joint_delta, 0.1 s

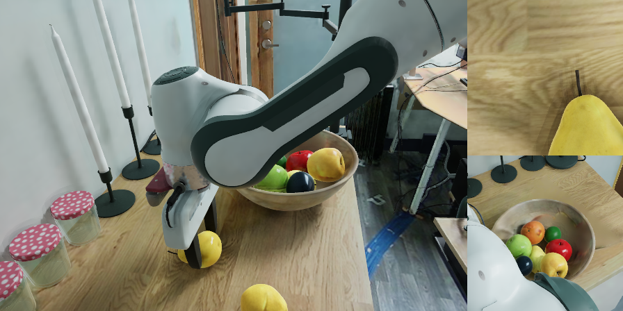R joints -2 28 1 -94 -2 122 52, 679 -13 44, -1 0 -100, -12 -99 0, 79. Camera 526 432 510, 15 -85 -51, -99 -14 -7

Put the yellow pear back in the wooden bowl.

R500505500495500512500501
